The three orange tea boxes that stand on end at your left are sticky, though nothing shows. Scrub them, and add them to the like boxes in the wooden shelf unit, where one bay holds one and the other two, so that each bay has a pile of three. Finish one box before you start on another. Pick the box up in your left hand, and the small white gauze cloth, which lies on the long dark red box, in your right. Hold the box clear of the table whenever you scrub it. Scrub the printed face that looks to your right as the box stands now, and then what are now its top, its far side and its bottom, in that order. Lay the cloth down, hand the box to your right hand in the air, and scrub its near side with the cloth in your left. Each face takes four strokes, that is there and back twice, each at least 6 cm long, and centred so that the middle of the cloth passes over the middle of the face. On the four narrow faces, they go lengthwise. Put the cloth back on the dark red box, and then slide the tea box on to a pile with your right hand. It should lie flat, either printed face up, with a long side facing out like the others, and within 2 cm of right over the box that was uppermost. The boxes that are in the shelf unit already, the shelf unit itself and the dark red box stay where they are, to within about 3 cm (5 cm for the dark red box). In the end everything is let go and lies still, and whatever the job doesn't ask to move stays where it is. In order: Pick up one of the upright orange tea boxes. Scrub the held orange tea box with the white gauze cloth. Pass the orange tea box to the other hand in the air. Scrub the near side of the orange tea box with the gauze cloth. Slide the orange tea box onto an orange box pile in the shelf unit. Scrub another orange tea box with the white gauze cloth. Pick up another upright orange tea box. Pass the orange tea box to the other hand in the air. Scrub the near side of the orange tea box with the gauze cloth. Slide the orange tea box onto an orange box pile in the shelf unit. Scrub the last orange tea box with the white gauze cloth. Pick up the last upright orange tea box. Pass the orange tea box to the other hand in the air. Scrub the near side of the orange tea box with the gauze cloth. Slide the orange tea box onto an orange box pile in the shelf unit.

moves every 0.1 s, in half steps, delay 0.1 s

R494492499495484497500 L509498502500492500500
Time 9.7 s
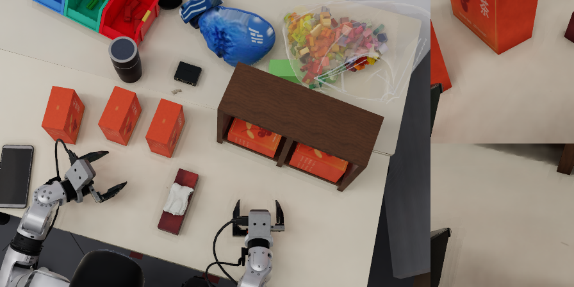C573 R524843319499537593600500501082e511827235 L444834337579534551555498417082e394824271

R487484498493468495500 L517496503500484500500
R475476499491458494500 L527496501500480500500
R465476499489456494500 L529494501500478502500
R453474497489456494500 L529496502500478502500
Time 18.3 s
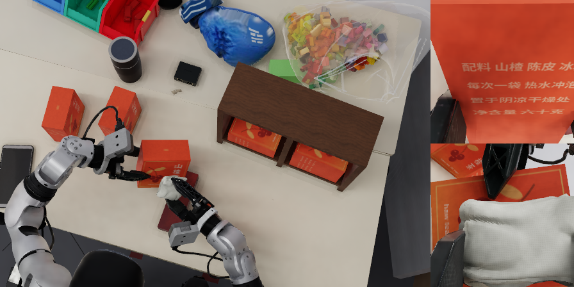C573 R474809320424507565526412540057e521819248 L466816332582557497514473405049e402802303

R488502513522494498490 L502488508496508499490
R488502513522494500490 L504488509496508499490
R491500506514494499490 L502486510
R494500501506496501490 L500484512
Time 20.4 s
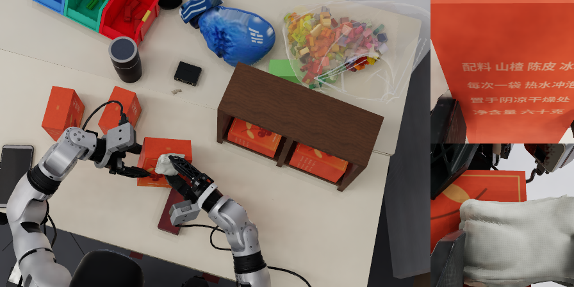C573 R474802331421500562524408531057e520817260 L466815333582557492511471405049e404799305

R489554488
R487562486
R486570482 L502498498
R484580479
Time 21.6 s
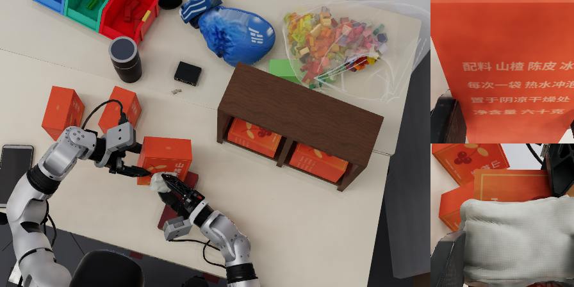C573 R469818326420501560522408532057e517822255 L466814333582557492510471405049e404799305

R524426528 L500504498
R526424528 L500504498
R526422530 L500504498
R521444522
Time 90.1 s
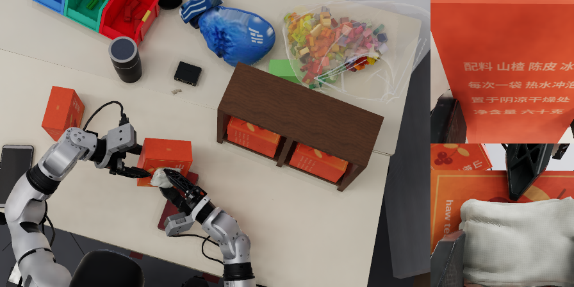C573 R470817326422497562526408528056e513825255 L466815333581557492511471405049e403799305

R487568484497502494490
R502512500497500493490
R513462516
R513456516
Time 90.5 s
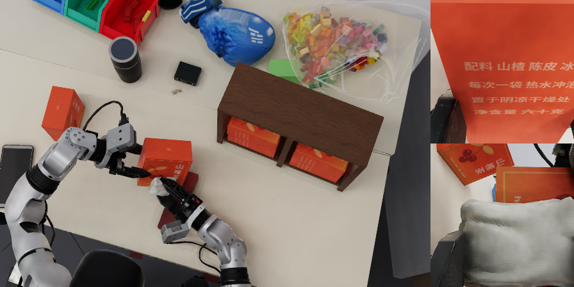C573 R468823325421501561521407530056e512826253 L466814333582557492510471405049e403798305

R518440521
R523434524 L500504498
R528416527503506504490 L498506498
R528420529501506504490 L498508498
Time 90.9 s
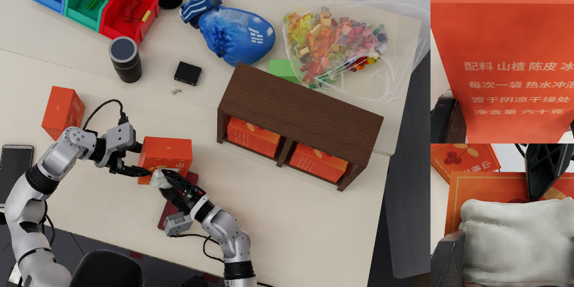C573 R471812328420501561522407529056e514823257 L466814333582556492510473404049e403798305

R528422527 L498506498
R523442522 L498504498
R520464498
R516480477
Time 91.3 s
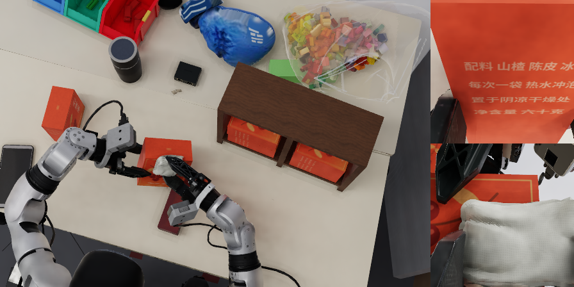C573 R473802330421500561523407530056e517819260 L466815333582557491510471405049e403799305

R519482462492502500490 L507504503516504499490
R520484457483498497490 L514506508534508497490
R525490462477498498490 L518506509548512497490
R528494466476500501490 L520504510554514496490
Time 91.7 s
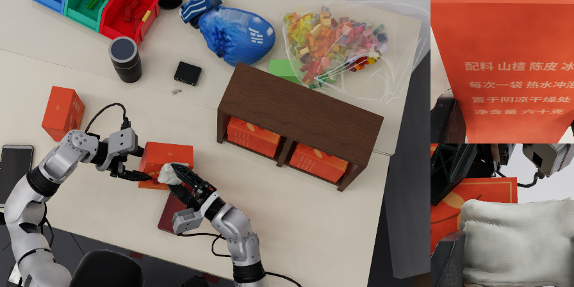C573 R477800324421506561522410538056e520818256 L468816332582557493504481402049e403800304

R530502474474500501490 L522502510554514494490
R532504477473500499490 L522502510554514494490
R533508483473498499490 L522500510554514494490
R534510485473500499490 L522500510556514493490
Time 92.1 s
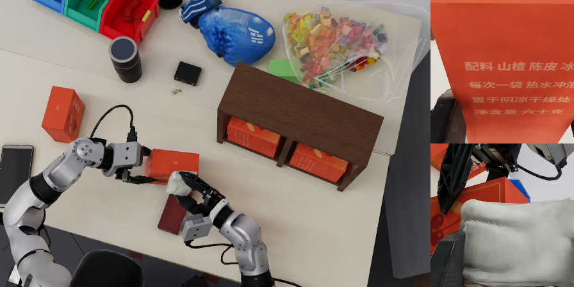C573 R481801319420516558521417551056e524815252 L471818332583556500495508400049e401803302

R533514490473500499490 L522500508556514493490
R533516493473500499490 L522500508554514494490
R526512497482502500490 L516496507538510495490
R523510502484502499490 L514494508536508495490
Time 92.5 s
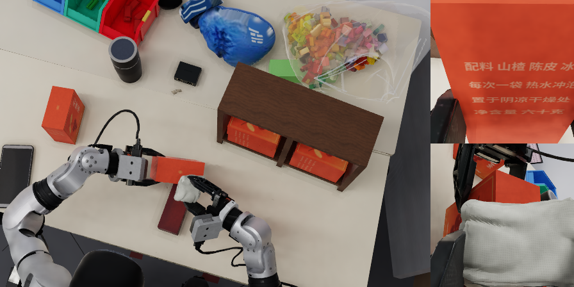C573 R485804317419524554520425563056e526813251 L474819332584553507487533406049e401805301

R521508502484502499490 L514496508534508495490
R523510502484502499490 L513498506538508495490
R519514502482500500490 L513496506538510495490
R517514505481500498490 L513496506540510494490
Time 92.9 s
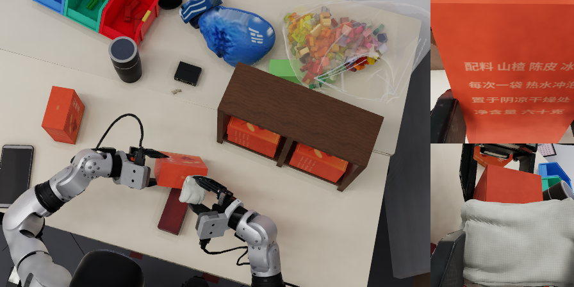C573 R487805317419528551520431570056e527811251 L475820332585551511483548414049e401807300

R516514507481500498490 L513494506537510493490
R513512506487502498490 L509494506526506495490
R509506504494502499490 L505492507515502495490
R509502502 L503492506509500496490
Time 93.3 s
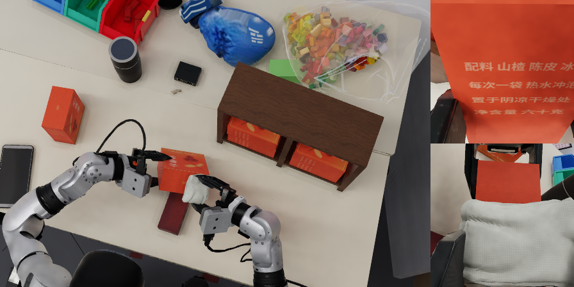C573 R488807318418532548519437575056e527810253 L476821332586548513479559422049e400808299

R506500501 L503490506507500497490
R506500501 L503492506506498497490
R506500501 L503492506506498497490
R506500501 L503492506506498497490
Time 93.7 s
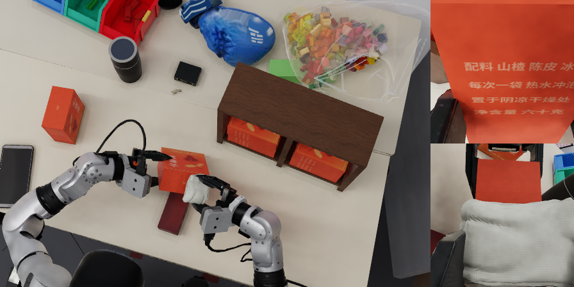C573 R489807318419533548519437575056e527810253 L477820332587548515480560423049e400808299

R504500501 L502494502
R504500501 L502494500
L502496500
hold
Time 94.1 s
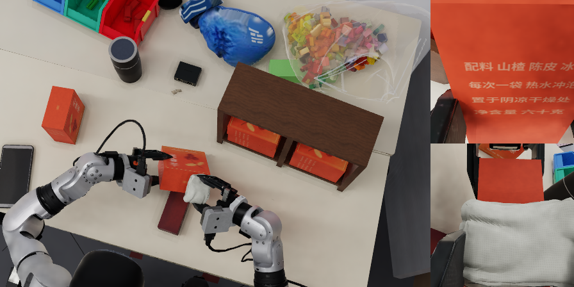C573 R489807318419533548519437575056e527810253 L477820332587547515480561424049e400808299

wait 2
R522518506500502498490
R541534512
R538538517
R524534518
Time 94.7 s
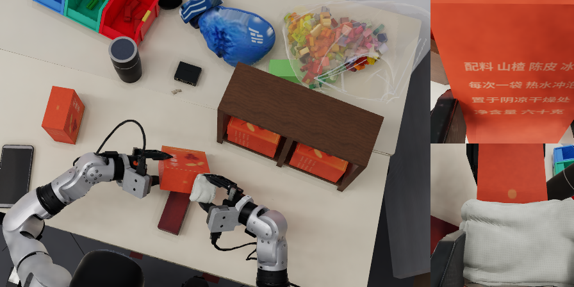C573 R494811320420533549520438575056e527811253 L477820332587547515480562424049e400808299

R478512514
R443498511
R416486508
R408484508
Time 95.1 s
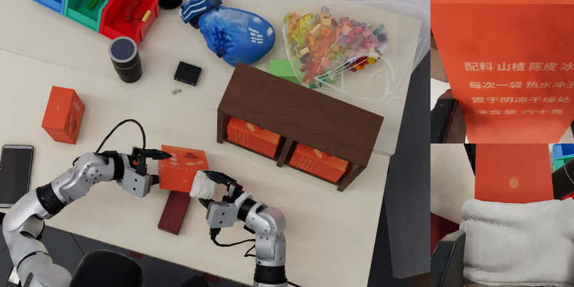C573 R488811322420533550520437575056e525812255 L477820333587547516481562424049e400808299

R418488506
R420490506
R420488506
R472500501
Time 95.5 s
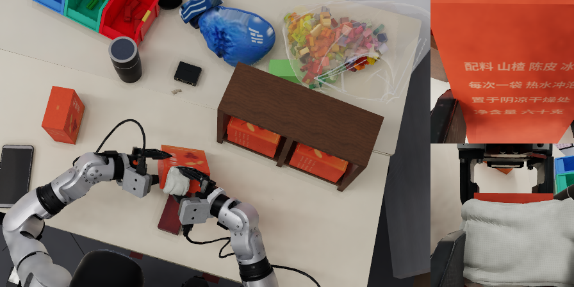C573 R475808323419533549520436575056e524813258 L477820333587547516481562424049e400808299

R530516496
R572524494
R585522496
R577518495
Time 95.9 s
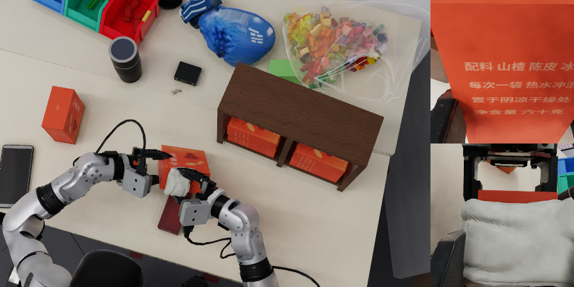C573 R482810322419533549518436574056e524812257 L477820333587547516480562424049e400808299

R577518495
R578520493
R526508499
R470498502
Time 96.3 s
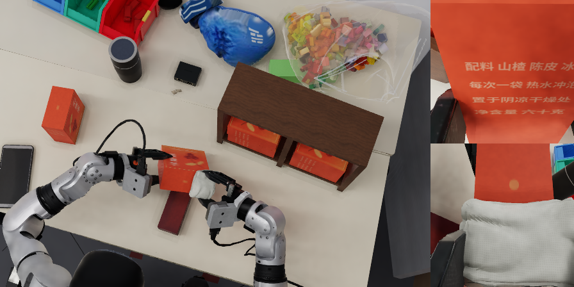C573 R494813321420534549519436575056e525812255 L477820333587547516481562424049e400808299

R423488505
R409486506
R420490506
R422490507
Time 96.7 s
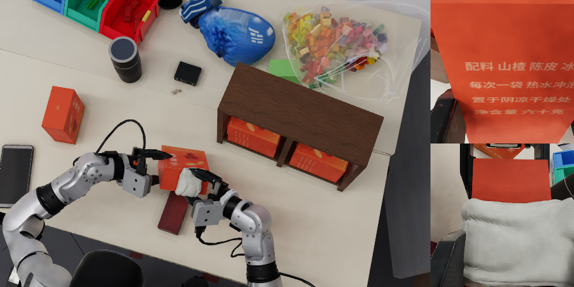C573 R481809322419533549520436575056e524813257 L477820333587547516481562424049e400808299

R418490506
R470502502
R528518497
R572524494
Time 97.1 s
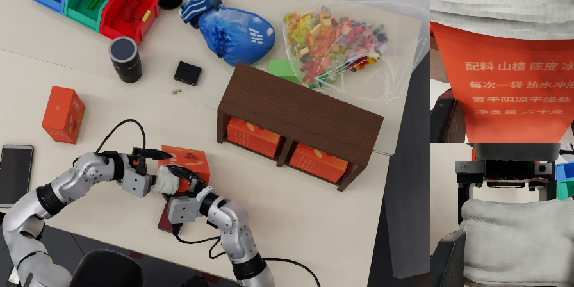C573 R474808323419533549519436574056e523813260 L477820333587547516481562424049e400808299

R585522496
R577518495
R576520493
R578520493
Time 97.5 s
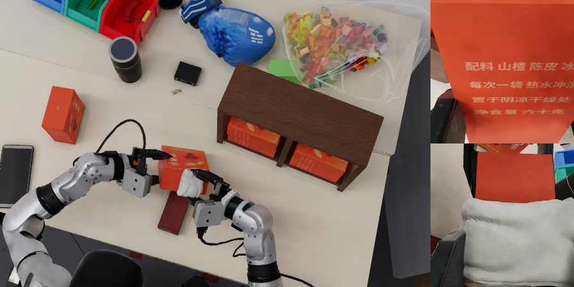C573 R488811322419533549519436574056e525812255 L477820333587547516481562424049e400808299

R558502483
R533484473
R504454460495496507490 L492488489494504491490
R487430456495490515490 L480482483487506484490
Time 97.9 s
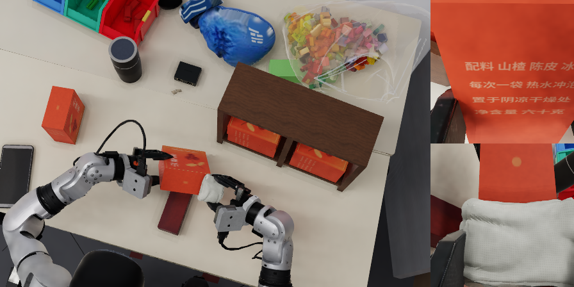C573 R497811318420535549520438576056e527810252 L477819332588545515481562424049e400808299

R484430458495490517490 L475478478484508481490
R478430460492488520490 L473470477483510477490
R472428461492488520490 L472466473481510475490
R473440469491488518490 L475472476484508479490
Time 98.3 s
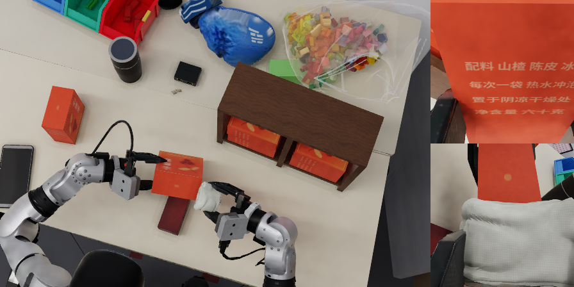C573 R494800312415530544521442579056e530807249 L474814328593535506483558420049e397809296

R468438470492488520490 L472468473481508477490
R464434470490486522490 L469464465479512474490
R458430472489484525490 L464456460475514468490
R456434474487484527490 L463452458475516466490
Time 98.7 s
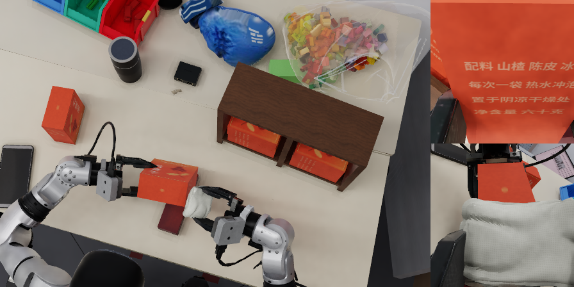C573 R488787306409521535521450584056e531803250 L469807322598518496487550414049e393810292

R457446478485484527490 L462452461475516466490
R458454482485486525490 L462454461475516468490
R460462485485484525490 L464456462475514468490
R463470487484484523490 L466462464475514468490
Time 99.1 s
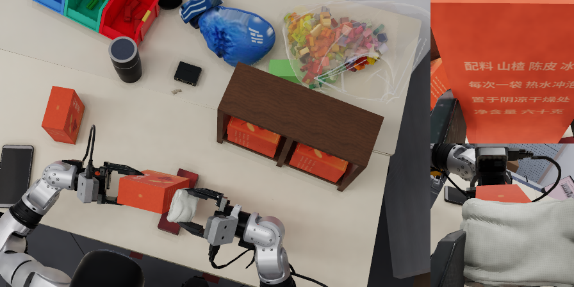C573 R480778302404509526520459589056e531801253 L463798315599497486489540409049e391812287

R474482491487488517490 L477474474482510479490
R478488492489490514490 L482480479482510481490
R478492494491492514490 L482484479482510483490
R478490494491490516490 L482486481482510483490
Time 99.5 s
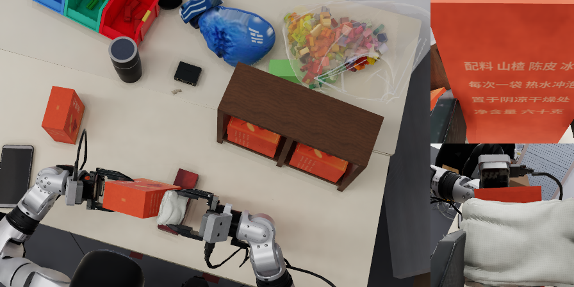C573 R476775301402501520518466592056e530801256 L459793311596481481488534407049e390813284

R483494495494492511490 L487490484485508487490
R487494496494494509490 L489494488486506489490
R487496496494494509490 L489496488486506491490
R487496496494494509490 L489496488486506491490
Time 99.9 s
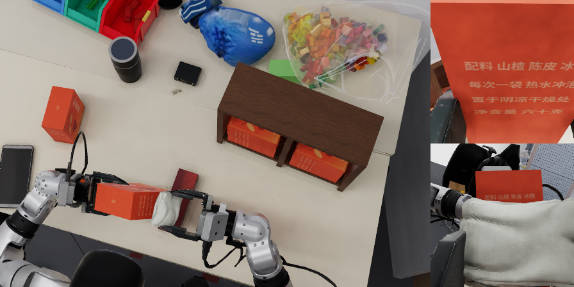C573 R474774300402496517517470594056e530802257 L457790309594472479488529405049e390815282

R487498494494492511490 L489496488486508491490
R487498494494492509490 L489496488486508489490
R489498496495494507490 L492500491488506492490
R492500500495496505490 L495504495491504496490
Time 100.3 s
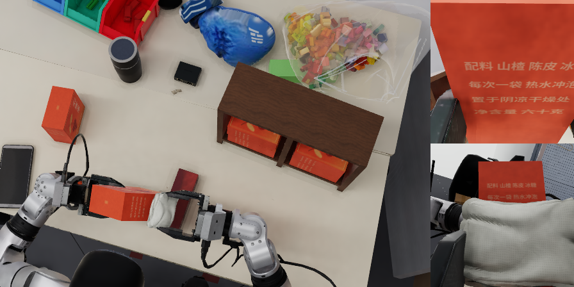C573 R472773299401492514516473595056e529804258 L456788307591464478487526404049e390816281

R494500499 L497508496494502501490
R496500501 L498510498494502501490
L500510498494502503490
L500510500494502503490
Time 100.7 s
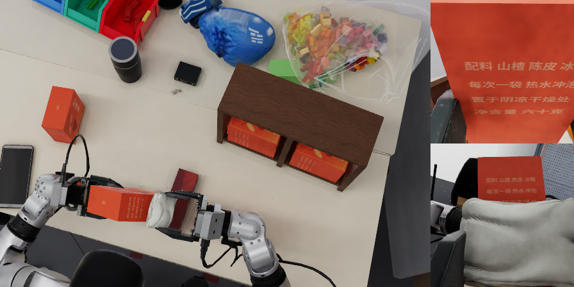C573 R472773299401491513515474595056e529804258 L455787307590463477486526404049e390816280

L500510500494500503490
L500508500
L500506500
hold
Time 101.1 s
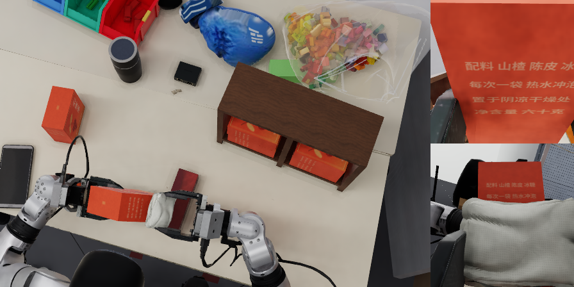C573 R472773299401490513515475596056e528804258 L455788307590463478486524404049e389816280

hold
R509528506
R518556511502498502490
R521562514
R509548513506500497490
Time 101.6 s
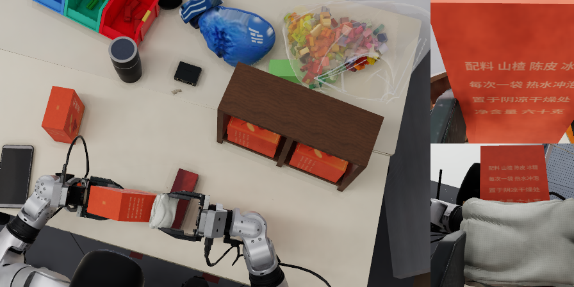C573 R474780300401488511514476596056e527808257 L455789307590463478486524404049e389816280

R498534511505500495490
R474502503
R456472496
R460470494
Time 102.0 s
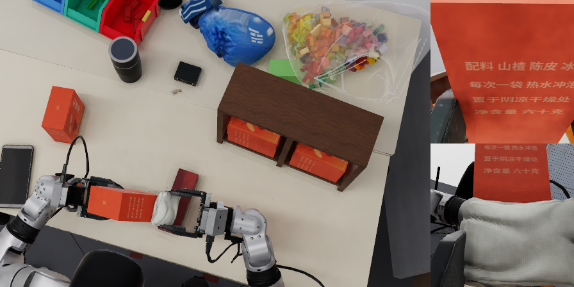C573 R471780302401489512515472595056e526809259 L455789307591464478486523404049e389816280

R457466490
R451460491
R445454488
R443454489
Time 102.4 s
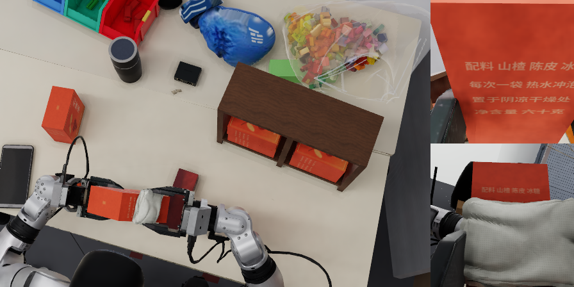C573 R463772301401489511514471595056e525805265 L455789306590464478486523404049e389816280

R441452489
R458470494
R500516500
R538548509
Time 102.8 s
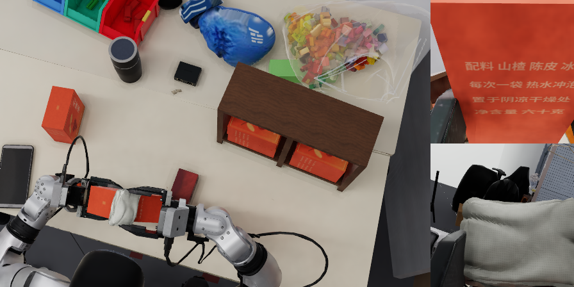C573 R456766299401489511514473595056e524801270 L455789306591464478486523404049e389816280

R536544507
R539546511
R547552511
R556560514
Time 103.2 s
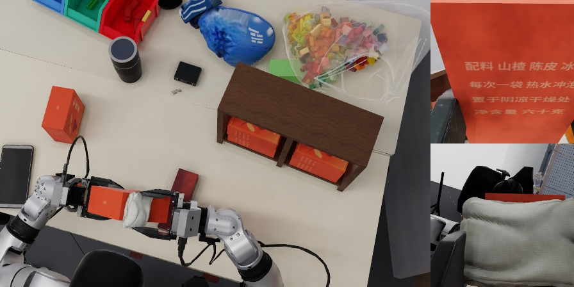C573 R463774299401488509512474596056e525806264 L455789307591464478486522404049e389816280

R558562515501506496490
R558562513501504496490
R541546510
R498502502
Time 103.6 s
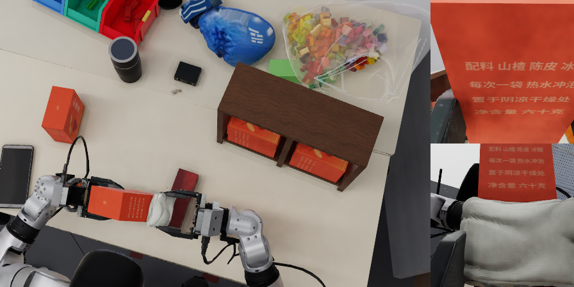C573 R473783301401488510513474596056e526810259 L455789307591464478486523404049e389816280

R463468497
R462468493
R457466490
R451460491
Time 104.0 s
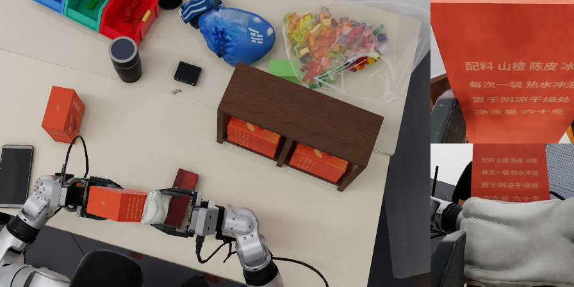C573 R468777301401489512515473595056e525807262 L455788306590463478486525404049e389816280

R443454489
R442456487
R443454489
R458470492
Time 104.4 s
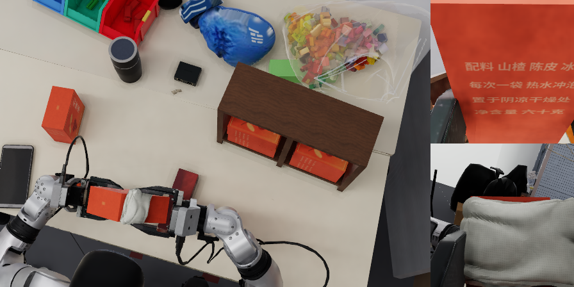C573 R458767300401489511514471595056e525803267 L455788306590463478486524404049e389816280

R500514500
R536548507
R536544507
R539546511501504496490
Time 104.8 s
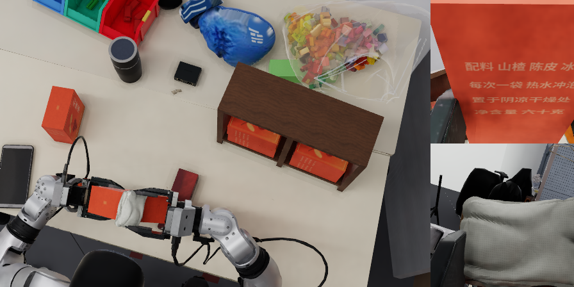C573 R460770299401488509512474596056e524804267 L455789307591464478485522404049e389816280

R547552513
R556560514
R558562515501504496490
R558562513503504495490
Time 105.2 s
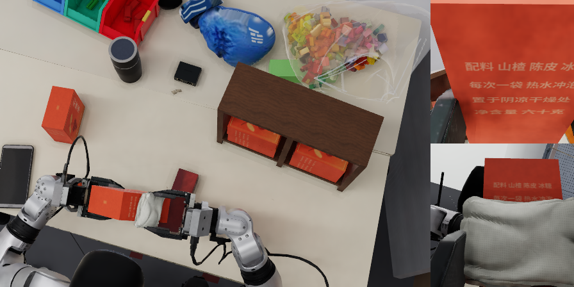C573 R468778300401487510513475596056e525809261 L455789307591464478486522404049e389816280

R541546510503504495490
R533516502
R531490492
R540456498498496513490 L503482507493502485490
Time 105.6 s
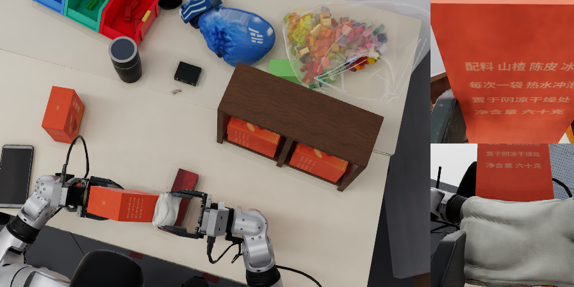C573 R475783301401490511514473595056e525811258 L455788306590463478486524404049e390817280

R545430503496490529490 L505464513490504469490
R538420515496488540490 L504450522486504458490
R528424519494488540490 L505452524484504458490
R513436524494486540490 L505452524484504460490
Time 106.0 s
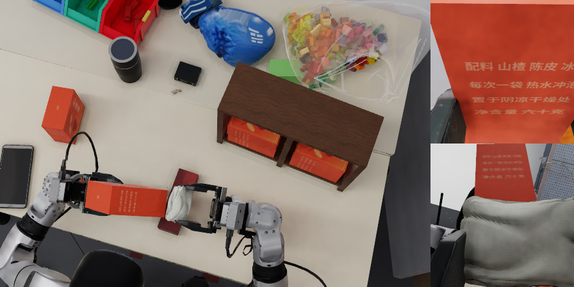C573 R481770303405471506513478597056e525808262 L456780309580444478489522403049e396821283

R505442527494486540490 L507452523484504460490
R494456532494486540490 L506452521484504458490
R486464531493486538490 L506452521484504458490
R481476528495488536490 L508460519486504462490
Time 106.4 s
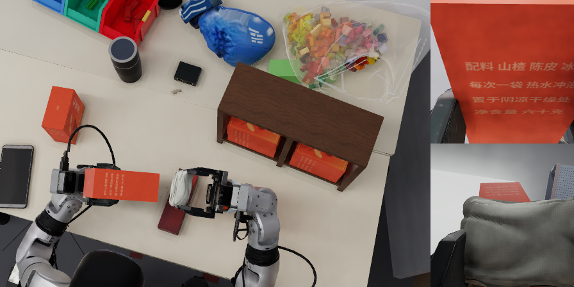C573 R481761309415448500509485598056e520809270 L456771313561423483494517402049e405824286

R480482522498490529490 L509468515488504470490
R481488518498492523490 L508476511491506475490
R485492509501496514490 L509486506493504487490
R487494505500496512490 L509490504496504489490
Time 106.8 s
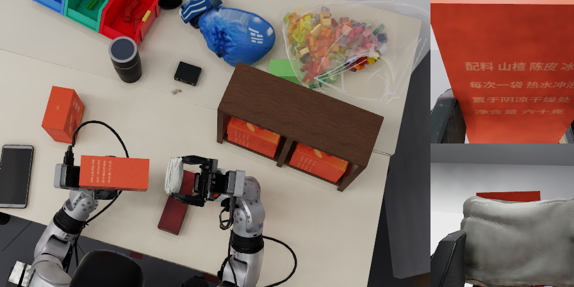C573 R479758312424435498507488599056e514811274 L455765315548413486496513401049e412826287

R484496503500496512490 L511492502496504489490
R480498504500494512490 L511488502495506487490
R481498506500494512490 L513490502495506487490
R481498506500494512490 L513490502495506487490
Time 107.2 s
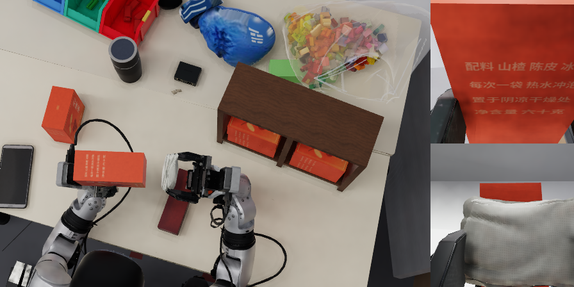C573 R476757314430428496505490599056e510813275 L455763316538408488496511401049e417827288

R484498503500496510490 L513492502496504491490
R487498498 L514496497
R491498496 L515500495
R493500493 L515502493501506504490
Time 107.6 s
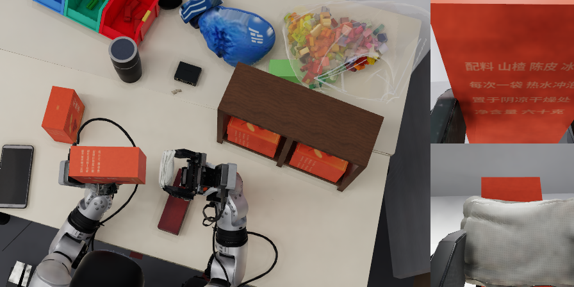C573 R475757315434425497505491599056e508814276 L455762317533406491497509400049e419827288

R493500493 L515502493501506504490
R493500495 L515502493501506504490
R495500497 L513502493
L509500496
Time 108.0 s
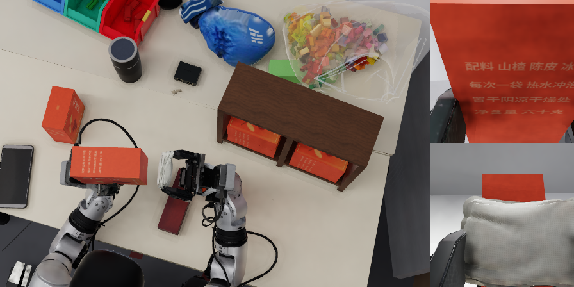C573 R475757314434425496504490599056e508814276 L456762317533406490496509400049e419827288

L506500499
L504500499
hold
hold
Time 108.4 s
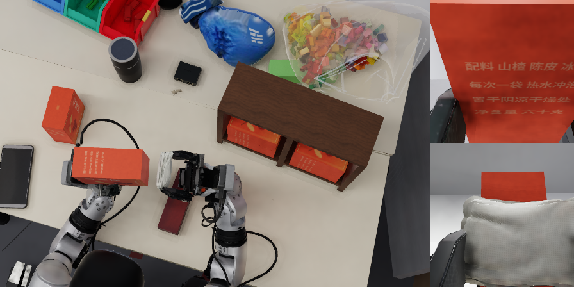C573 R474757314434425495504490599055e507815276 L456762316533406490495509401049e420827288

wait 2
R485526505
R469552510498500498490
R471548510
R475530507
